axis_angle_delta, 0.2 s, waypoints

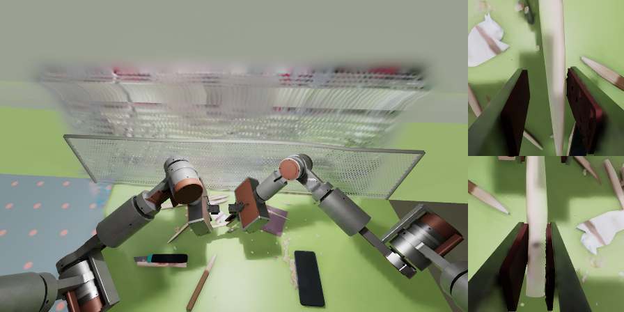R 443 19 113, -9 57 -81, 98 18 1, 11. L 434 92 120, 2 -17 -99, -99 -17 1, 25. Base. Camera 61 -1 814, 71 1 -71, 1 -100 -1

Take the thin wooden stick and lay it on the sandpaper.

right position: 0.0 0.0 0.0; rotation: 0.02 0.82 -0.58 0.1; gripper: 0.0
left position: -0.1 0.2 0.6; gripper: 2.6
